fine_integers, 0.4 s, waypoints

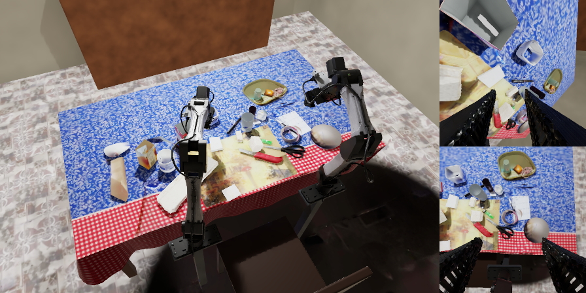R 271 -356 323, 47 1 -88, 0 -100 -1, 94. L 463 75 171, 37 -25 -89, 68 -58 44, 48. Camera -420 383 1233, 55 -23 -80, -39 -92 0
27128,-35614,32287,-30389,43,-7669,9400,46264,7514,17142,24683,11534,3275,4826

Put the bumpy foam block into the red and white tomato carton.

27121,-35607,32297,-30388,42,-7672,9400,41658,855,18143,26564,4287,5904,4886
